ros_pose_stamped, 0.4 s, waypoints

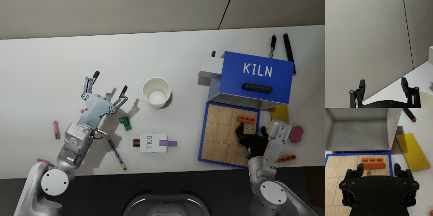R 536 -261 70, 75 -14 -65, -18 -98 0, 61. L 624 150 254, 90 -43 5, -41 -89 -20, 70. Camera 444 10 866, 19 1 -98, 1 -100 -1
right_pose: {position: {x: 0.5361, y: -0.2605, z: 0.0700}, orientation: {x: 0.905, y: -0.083, z: 0.415, w: 0.036}}
right_gripper: {position: 0.0608}
left_pose: {position: {x: 0.6242, y: 0.1499, z: 0.2538}, orientation: {x: 0.655, y: -0.218, z: 0.719, w: 0.087}}
left_gripper: {position: 0.0704}

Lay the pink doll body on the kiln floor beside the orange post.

right_pose: {position: {x: 0.5111, y: -0.3621, z: 0.0842}, orientation: {x: 0.920, y: -0.132, z: 0.365, w: 0.049}}
right_gripper: {position: 0.0524}
left_pose: {position: {x: 0.6243, y: 0.1502, z: 0.2532}, orientation: {x: 0.655, y: -0.218, z: 0.719, w: 0.087}}
